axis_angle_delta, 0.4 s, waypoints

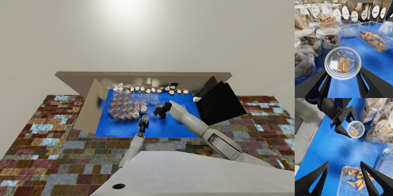R 443 -56 134, -18 43 -89, 92 39 0, 83. L 430 76 43, 91 -22 -34, -23 -97 -1, 55. Base. Camera 160 58 1001, 50 0 -86, 0 -100 0

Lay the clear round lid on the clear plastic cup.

right position: 0.0 0.0 0.0; rotation: -0.85 -0.45 -0.27 0.1; gripper: 8.4
left position: -0.1 0.9 -1.5; rotation: -0.08 0.10 0.99 9.2; gripper: 5.3
base: 0.0 0.0 0.0
